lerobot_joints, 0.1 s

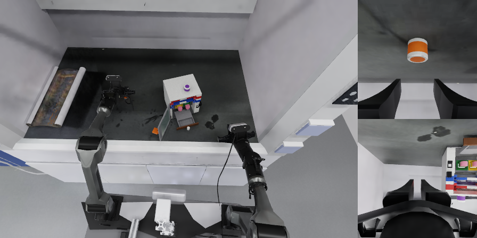R joints -2 68 -38 82 13 -89, 359 -263 137, 89 18 -42, -21 98 -3, 12. L joints 2 123 -103 2 26 -4, 602 312 71, 76 3 -65, -5 100 0, 46. Camera -86 -37 940, 51 2 -86, 6 -100 1
{"right_j1.pos": -1.6, "right_j2.pos": 67.7, "right_j3.pos": -38.0, "right_j4.pos": 82.2, "right_j5.pos": 13.2, "right_j6.pos": -89.4, "right_grip.pos": 14, "left_j1.pos": 1.8, "left_j2.pos": 123.3, "left_j3.pos": -103.2, "left_j4.pos": 2.4, "left_j5.pos": 26.0, "left_j6.pos": -3.5, "left_grip.pos": 54}

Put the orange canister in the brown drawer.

{"right_j1.pos": -2.0, "right_j2.pos": 69.6, "right_j3.pos": -36.7, "right_j4.pos": 82.1, "right_j5.pos": 16.7, "right_j6.pos": -90.0, "right_grip.pos": 12, "left_j1.pos": 1.8, "left_j2.pos": 123.3, "left_j3.pos": -103.2, "left_j4.pos": 2.4, "left_j5.pos": 26.0, "left_j6.pos": -3.5, "left_grip.pos": 54}
